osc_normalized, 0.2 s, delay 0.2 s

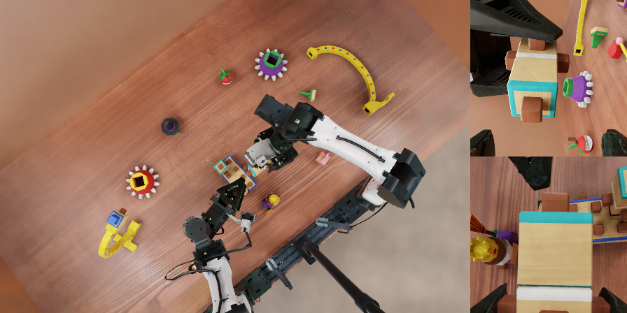R 273 -51 188, -13 56 -82, 99 -2 -17, 53. L 264 37 188, 24 -96 -12, -19 8 -98, 56. Camera 253 65 1273, 7 -6 -100, -61 -79 0

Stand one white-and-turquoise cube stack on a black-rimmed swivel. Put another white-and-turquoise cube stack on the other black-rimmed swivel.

[0.000, 0.001, -0.002, 0.000, 0.000, 0.000, 0.73, 0.001, 0.001, 0.002, 0.000, 0.000, 0.000, -0.21]
